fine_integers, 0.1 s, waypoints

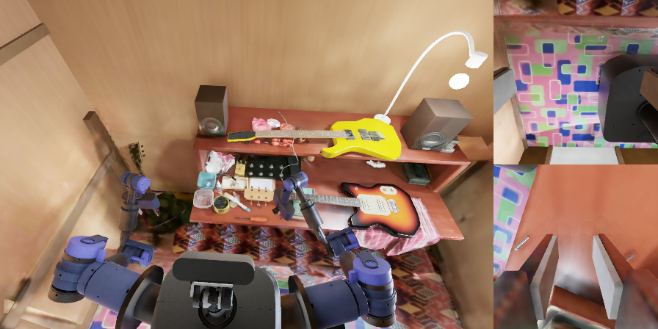R 478 -239 38, 0 0 -100, 89 46 0, 24. L 408 476 103, -3 0 -100, 0 -100 0, 90. Camera -129 -65 1220, 63 3 -77, 6 -100 2
47835,-23878,3796,16291,26812,-42,2442,40764,47584,10271,31404,72,-472,8985

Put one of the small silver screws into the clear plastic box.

48709,-24212,4466,16405,26756,-76,2514,40774,47301,10179,31401,62,-492,8985
